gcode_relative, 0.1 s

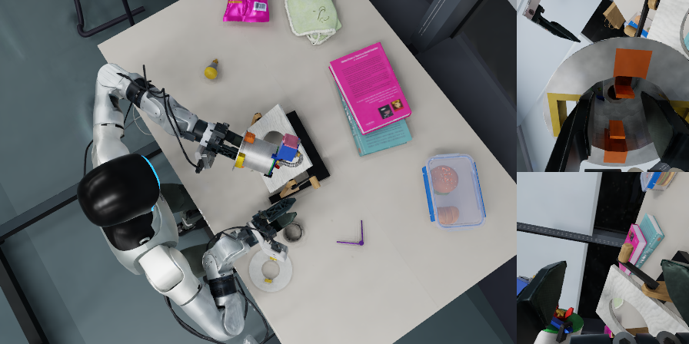R 308 -167 215, 100 1 0, 0 -19 -98, 83. L 285 -9 270, 59 -79 -19, 56 57 -60, 40. Camera 157 -260 1229, 12 20 -97, 85 -53 0

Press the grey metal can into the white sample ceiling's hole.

T1 G91 G1 X0.3 Y-0.9 Z0.2 A-0.2 B0.0 C-0.1 S83.2
T2 G91 G1 X-1.6 Y-0.9 Z1.8 A0.0 B3.3 C2.2 S59.7
